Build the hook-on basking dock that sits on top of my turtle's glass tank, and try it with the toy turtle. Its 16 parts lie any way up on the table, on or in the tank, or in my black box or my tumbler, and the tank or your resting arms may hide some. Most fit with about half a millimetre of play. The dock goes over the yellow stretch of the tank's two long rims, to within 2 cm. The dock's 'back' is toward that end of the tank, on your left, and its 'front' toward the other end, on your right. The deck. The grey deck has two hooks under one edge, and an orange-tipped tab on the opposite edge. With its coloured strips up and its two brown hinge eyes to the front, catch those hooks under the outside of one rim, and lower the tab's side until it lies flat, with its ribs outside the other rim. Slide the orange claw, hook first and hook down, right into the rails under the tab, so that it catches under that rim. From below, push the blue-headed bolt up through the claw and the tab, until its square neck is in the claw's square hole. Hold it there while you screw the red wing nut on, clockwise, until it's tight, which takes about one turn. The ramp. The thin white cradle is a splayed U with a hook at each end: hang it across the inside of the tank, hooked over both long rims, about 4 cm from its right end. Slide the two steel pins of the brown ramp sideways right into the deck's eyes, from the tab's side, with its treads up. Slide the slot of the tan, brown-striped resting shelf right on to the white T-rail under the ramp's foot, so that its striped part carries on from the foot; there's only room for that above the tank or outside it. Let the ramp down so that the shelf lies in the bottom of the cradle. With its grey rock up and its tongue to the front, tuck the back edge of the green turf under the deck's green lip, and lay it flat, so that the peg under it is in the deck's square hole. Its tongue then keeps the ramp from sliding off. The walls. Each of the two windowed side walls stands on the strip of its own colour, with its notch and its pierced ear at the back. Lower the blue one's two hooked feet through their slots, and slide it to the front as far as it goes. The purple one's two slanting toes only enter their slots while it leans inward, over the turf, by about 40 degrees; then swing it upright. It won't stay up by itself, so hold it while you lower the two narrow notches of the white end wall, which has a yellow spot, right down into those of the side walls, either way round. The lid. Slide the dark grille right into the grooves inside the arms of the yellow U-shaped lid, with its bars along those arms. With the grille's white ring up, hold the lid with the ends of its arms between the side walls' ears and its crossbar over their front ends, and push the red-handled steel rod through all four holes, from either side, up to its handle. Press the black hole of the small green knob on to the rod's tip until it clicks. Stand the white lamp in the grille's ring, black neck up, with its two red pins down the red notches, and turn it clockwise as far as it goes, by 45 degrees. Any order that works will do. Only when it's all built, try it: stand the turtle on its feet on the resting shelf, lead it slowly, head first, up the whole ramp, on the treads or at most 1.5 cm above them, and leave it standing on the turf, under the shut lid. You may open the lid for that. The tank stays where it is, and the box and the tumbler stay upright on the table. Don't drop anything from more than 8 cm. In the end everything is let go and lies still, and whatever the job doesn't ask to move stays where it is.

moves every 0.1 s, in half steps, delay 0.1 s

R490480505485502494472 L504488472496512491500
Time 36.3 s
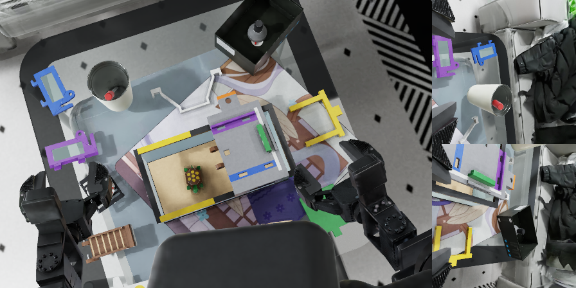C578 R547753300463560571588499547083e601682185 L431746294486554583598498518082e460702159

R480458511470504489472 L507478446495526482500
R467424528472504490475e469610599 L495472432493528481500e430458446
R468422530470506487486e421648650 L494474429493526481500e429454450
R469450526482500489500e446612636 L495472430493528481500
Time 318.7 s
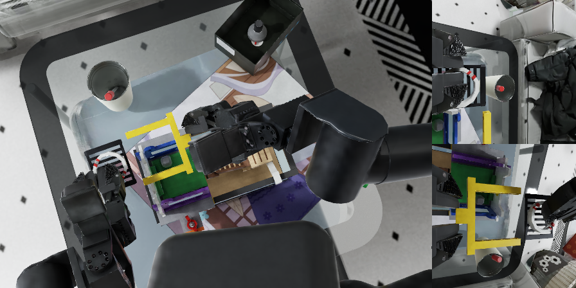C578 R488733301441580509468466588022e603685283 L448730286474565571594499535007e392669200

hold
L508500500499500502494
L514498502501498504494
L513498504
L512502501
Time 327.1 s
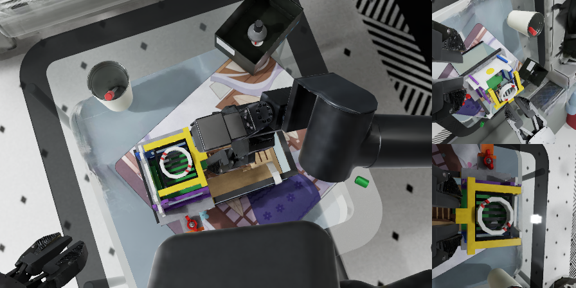C578 R495743296451586491468492595022e602687283 L440728256556556562583454467020e410646144

L484502491501508496500
L485500494501506498500
L488500492501506498500
L488500492501506496500
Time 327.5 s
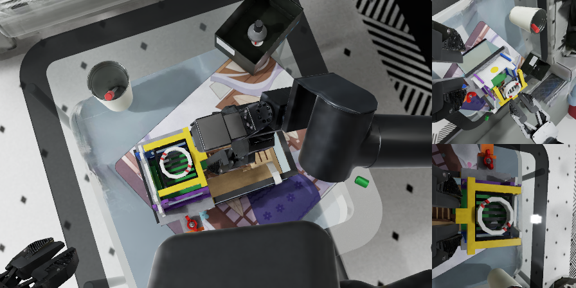C578 R495743296451586491468492595022e602687283 L438728253560554559579452463020e408646146

L485500494501506496500
L490500497
L496500501
hold
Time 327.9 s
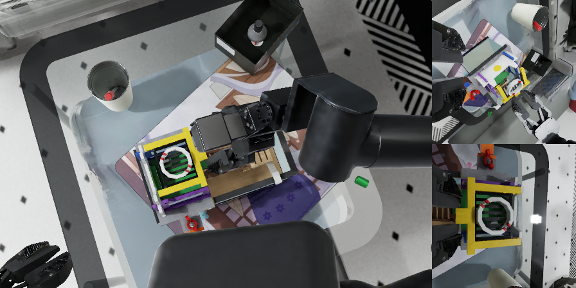C578 R495743296451586491468492595022e602687283 L436729252563553557578450461020e407646146

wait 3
R500506500
R500512500502498499490
R501516498
R500514500
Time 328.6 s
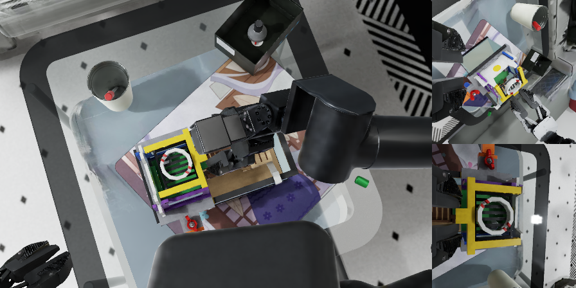C578 R495745295451587491467492594022e602687283 L436728252563553557577450461020e407646146

R504508495
R508504488
R505500489
R504498495
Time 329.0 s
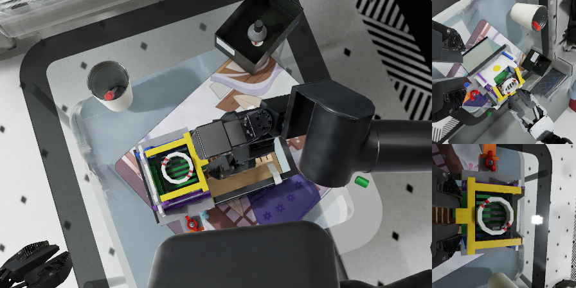C578 R495746294451587491468492594022e602687282 L436728252563553557577451461020e407646146

R502498499
R502504501494500498490
R500508500488500497490
R499510502488500497490
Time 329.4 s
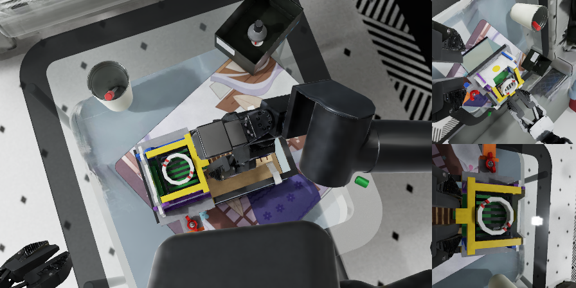C578 R495747294452587488468496595022e602687282 L436728252563553557577451461020e407646146

R499508502492500498490
R499510504
R498510506
R501506504
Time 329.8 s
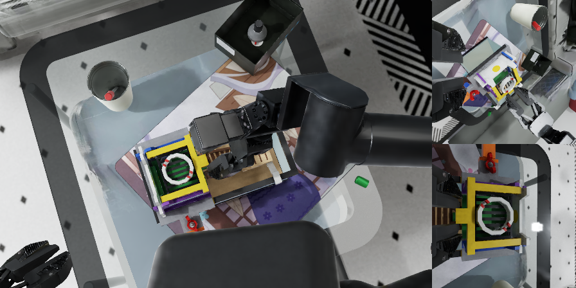C578 R495749294453587485468499595022e601688283 L436728252563553557577451461020e407646146

hold
hold
hold
L506508529503502511515
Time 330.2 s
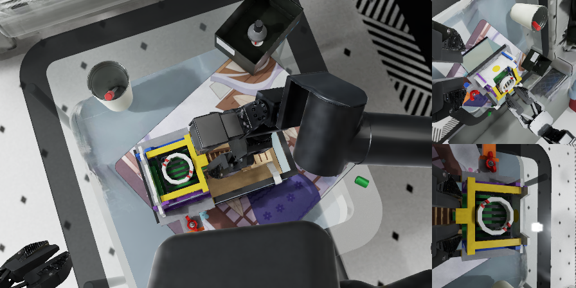C578 R495749294453587484468499595022e601688283 L436728252563553557577451461020e406646148

L510516557506504521515
L519512562506506521512
L517514561504504522505
L519518564506504523500
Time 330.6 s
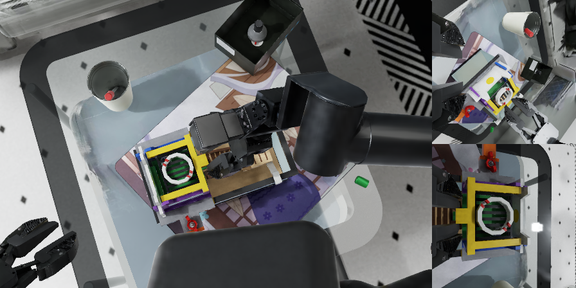C578 R495749294453587485468499595022e601688283 L436732265554560559584466458034e400647156

L521516558505506520500
L521518558504506522500
L519518562506506523500
L521516558505506520500
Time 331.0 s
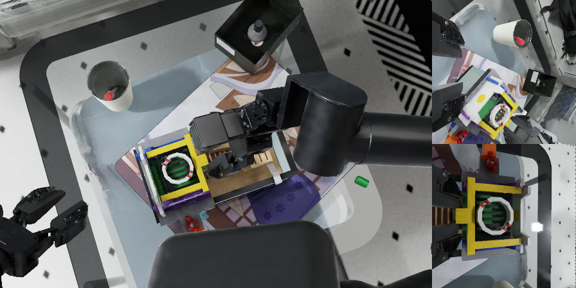C578 R495749294453587485468499595022e601688283 L439735279545566561587483454034e392647171

L517520557502506521500
L516520561502506523500
L516518559502506523500
L516520559500508523500
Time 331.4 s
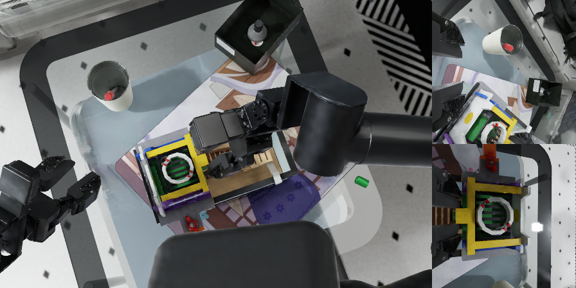C578 R495749294453587485468499595022e601688283 L441738292534571561587500451034e386643192

L515520563500508523500
L512518560500506523500
L512520558500506523500e516480611
L514522560500508523500e524482609
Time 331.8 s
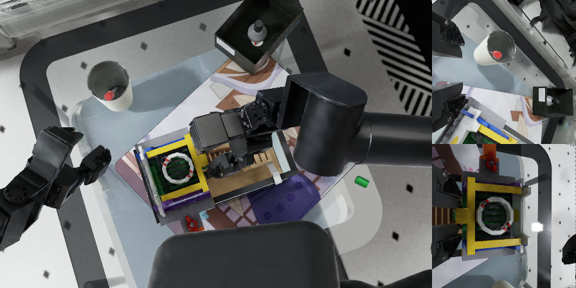C578 R495749294453587485468499595022e601688283 L444742305525576560584514447034e387640213

L511520555500508523500
L506512531498504514500
L507510525499502510500
L502512528499502512500
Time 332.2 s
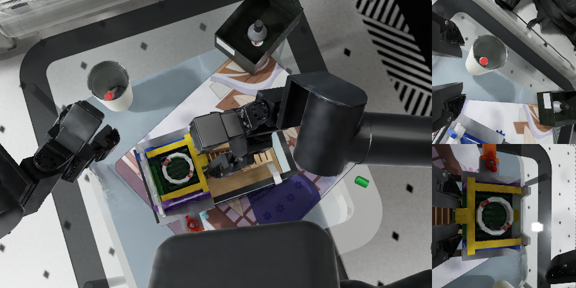C578 R495749294453587485468499595022e601688283 L445744314517579559580524445034e391638229

L507510527499504510500
L504508522500502508500
L502510515500500508500
L503508511500502506500
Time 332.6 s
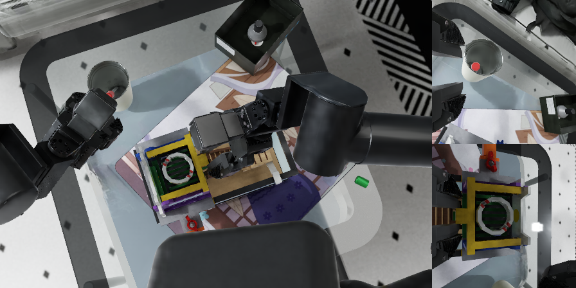C578 R495749294453587485468499595022e601688283 L446746320513579560577530443034e394637236

L502508509498502506500
L501506511498500506500
L502506513498500506500
L502506509
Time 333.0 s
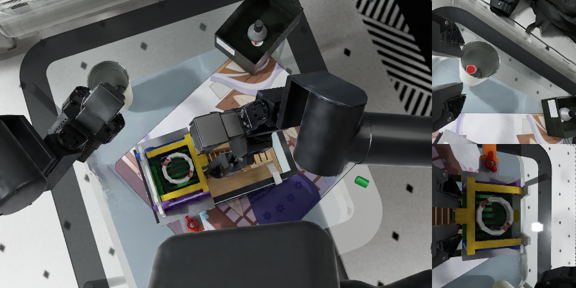C578 R495749294453587485468499595022e601688283 L447747323511580559575533442034e396637239

L499504502
L499504498
L499504496
L499504496
L499504498
L499504498
L499502498
L499502496
L499502496
L499502496
L499502496
L499502496
hold
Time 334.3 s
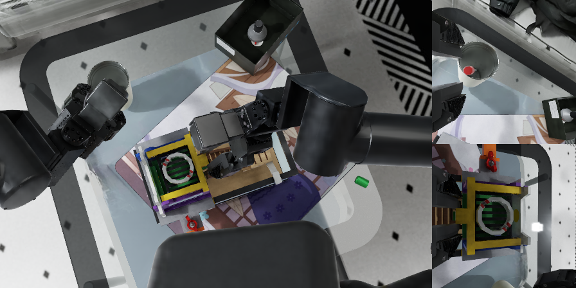C578 R495749294453587485468499595022e601688283 L447747323510580559575533442034e398638241

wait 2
L501520511500496500500
L503538524498492499500
L508536523498494499500
L505522518
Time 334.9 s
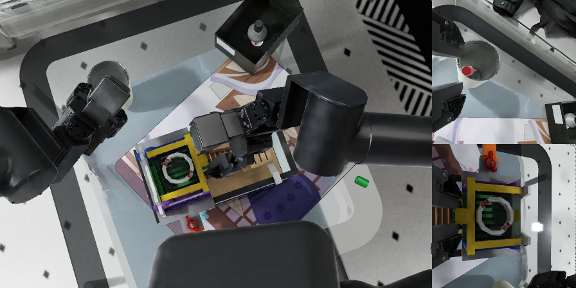C578 R495749294453587485468499595022e601688283 L447752326508581558577532445034e399641244

L504518514
L504520514
L505512510
L503504505
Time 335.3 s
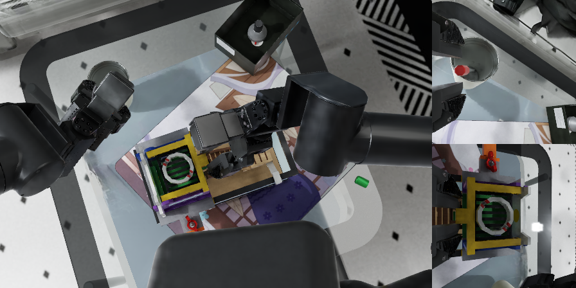C578 R495749294453587485468499595022e601688283 L447756328507581558577532445034e401643246

L503498503501500498465
L503498503501500498465
L499500502500500500475
L499500502500500500486
